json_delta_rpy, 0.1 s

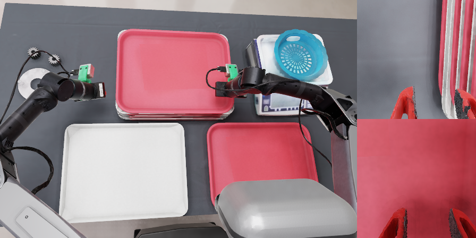R 518 -93 133, 22 6 -97, -3 -100 -7, 24. L 534 348 114, 26 -35 -90, -2 -93 36, 24. Camera 183 206 1010, 27 -14 -95, -7 -99 13

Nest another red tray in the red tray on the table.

{"right": {"position": {"x": 3.4, "y": -1.6, "z": 0.0}, "rotation": {"roll": 0.0, "pitch": 0.0, "yaw": 0.2}, "grip": 0.26}, "left": {"position": {"x": 4.1, "y": -2.1, "z": 0.7}, "grip": 0.25}}
